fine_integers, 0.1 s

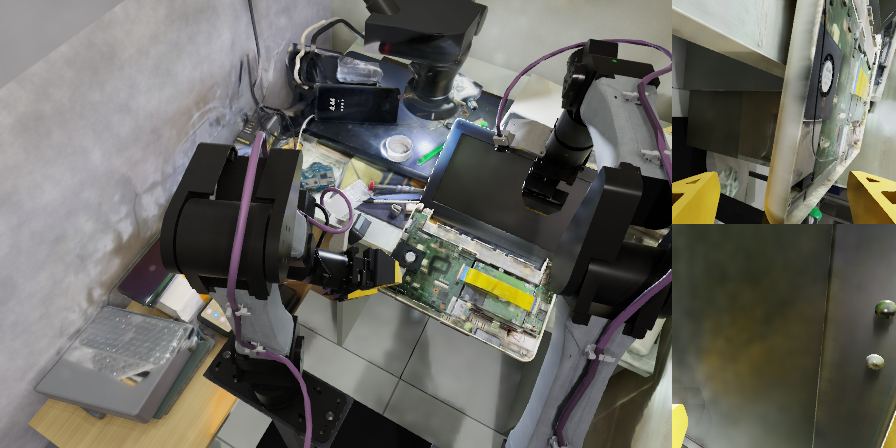R 483 -63 262, 24 -2 -97, 97 -1 24, 93. L 222 105 173, 45 -75 -48, 9 -50 86, 62. Camera -118 2 868, 48 27 -83, 49 -87 0
48296,-6292,26155,20948,20768,2280,9296,22227,10464,17322,20693,3713,4342,6198

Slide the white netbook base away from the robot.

47456,-6348,25569,21232,21174,1875,9298,21735,9714,17761,20211,3693,3998,6208
